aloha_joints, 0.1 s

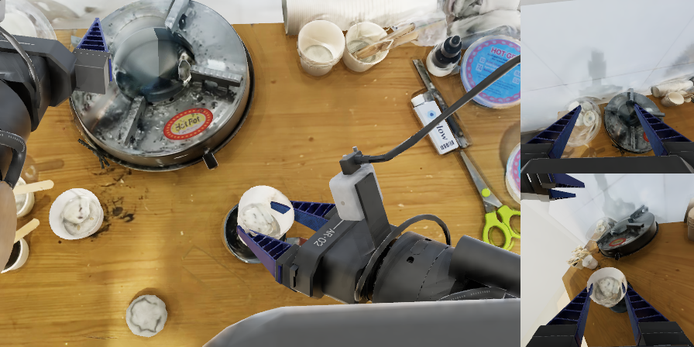R joints 8 -37 36 -125 -51 29 -91, 254 13 103, 48 78 -41, 55 -63 -55, 54. L joints -8 10 7 -138 15 84 93, 440 214 222, 80 -14 -58, -18 -98 -1, 103. Camera 148 19 880, 19 -1 -98, -5 -100 0
[-0.146, 0.169, 0.118, -2.403, 0.269, 1.460, 1.618, 1.00, 0.144, -0.641, 0.630, -2.177, -0.882, 0.503, -1.587, 0.52]

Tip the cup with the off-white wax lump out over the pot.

[-0.146, 0.169, 0.118, -2.403, 0.269, 1.460, 1.618, 1.00, 0.045, -0.705, 0.677, -2.116, -1.096, 0.469, -1.623, 0.46]
